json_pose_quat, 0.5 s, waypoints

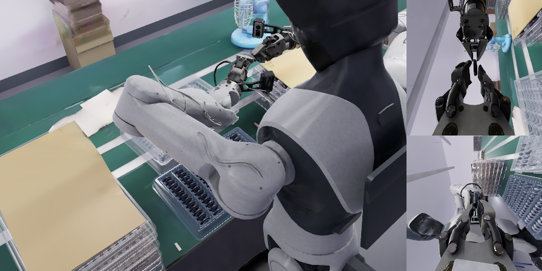R 427 -194 378, 13 99 -7, 2 -7 -100, 8. L 423 -160 375, 46 -89 8, 3 -8 -100, 13. Camera -251 548 1061, 53 -41 -74, -61 -79 0
{"right": {"position": [0.427, -0.194, 0.378], "rotation": [0.681, -0.729, 0.037, -0.058], "gripper": 0.008}, "left": {"position": [0.423, -0.160, 0.375], "rotation": [0.169, -0.163, 0.658, -0.715], "gripper": 0.013}}

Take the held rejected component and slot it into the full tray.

{"right": {"position": [0.427, -0.194, 0.377], "rotation": [0.680, -0.730, 0.039, -0.058], "gripper": 0.021}, "left": {"position": [0.423, -0.161, 0.374], "rotation": [0.170, -0.165, 0.658, -0.715], "gripper": 0.000}}
